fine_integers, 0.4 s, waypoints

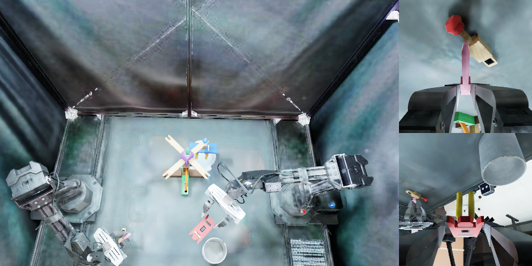R -116 -88 231, -47 47 -75, -71 -71 0, 43. L -155 233 56, 37 -38 -85, 70 71 -1, 11. Camera -253 -18 1228, 43 -3 -90, 1 -100 3
-11626,-8844,23102,-25033,10381,9508,4336,-15483,23315,5597,9883,24154,-2962,1105

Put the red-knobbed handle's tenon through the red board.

-11628,-8842,23092,-25026,10376,9513,0,-19669,20964,4405,6474,25053,-1908,0
